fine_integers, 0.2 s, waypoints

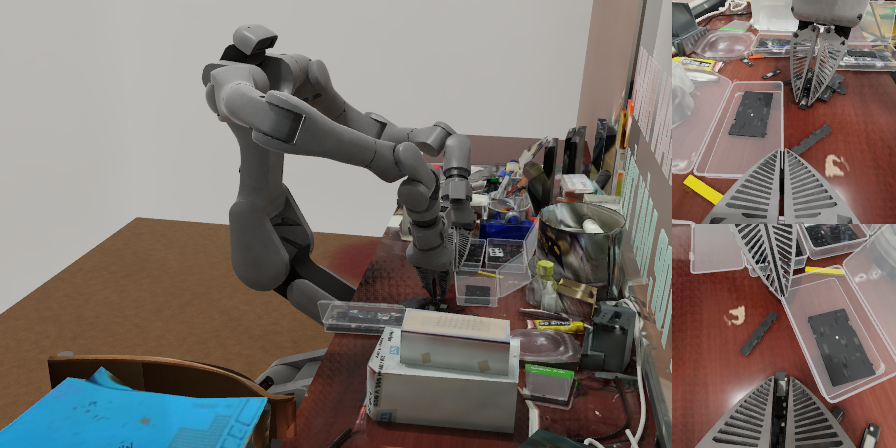R 231 -98 17, 6 42 -91, 99 -13 0, 14. L 241 34 29, 17 -68 -71, -97 -24 0, 2. Base. Camera 593 -1737 796, -33 88 -34, 94 35 0
23116,-9794,1706,-21174,-18576,-4717,1439,24122,3391,2945,20003,-15584,8251,171,0,0,0

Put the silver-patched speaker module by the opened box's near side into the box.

23144,-9798,1720,-21178,-18597,-4710,1264,24137,3387,2954,20000,-15587,8253,0,-5,-2,4
